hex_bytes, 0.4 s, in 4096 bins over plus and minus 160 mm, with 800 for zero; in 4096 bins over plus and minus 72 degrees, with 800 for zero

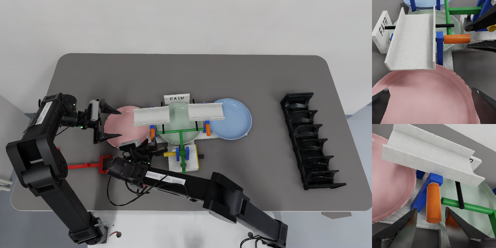R -121 794 305, 12 47 87, 91 -39 9, 30. L -246 769 363, 84 52 11, 11 5 -99, 85. Camera 896, 1 90 43, 100 -1 0

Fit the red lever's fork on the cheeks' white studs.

799BA667D8A66D77D7A514F2B675957ED5807F6937
